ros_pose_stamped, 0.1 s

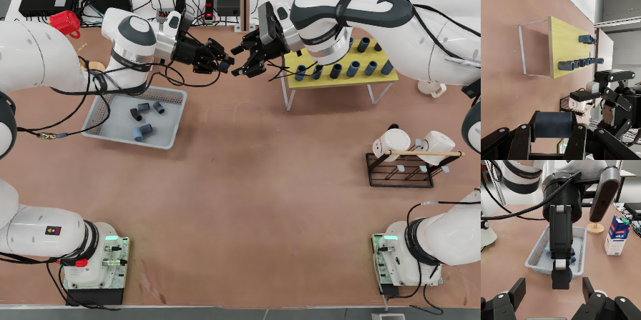R 504 49 334, -3 85 -52, 100 4 0, 76. L 513 69 314, 1 -87 -49, 1 -49 87, 42. Camera -91 18 1046, 36 1 -93, 0 -100 -1
right_pose: {position: {x: 0.5044, y: 0.0487, z: 0.3344}, orientation: {x: -0.606, y: -0.627, z: -0.340, w: 0.354}}
right_gripper: {position: 0.0763}
left_pose: {position: {x: 0.5130, y: 0.0692, z: 0.3137}, orientation: {x: 0.864, y: 0.007, z: 0.001, w: 0.504}}
left_gripper: {position: 0.0420}

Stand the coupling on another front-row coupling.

right_pose: {position: {x: 0.5132, y: 0.0614, z: 0.3272}, orientation: {x: -0.606, y: -0.618, z: -0.351, w: 0.357}}
right_gripper: {position: 0.0760}
left_pose: {position: {x: 0.5113, y: 0.0718, z: 0.3150}, orientation: {x: 0.866, y: 0.009, z: 0.005, w: 0.500}}
left_gripper: {position: 0.0018}
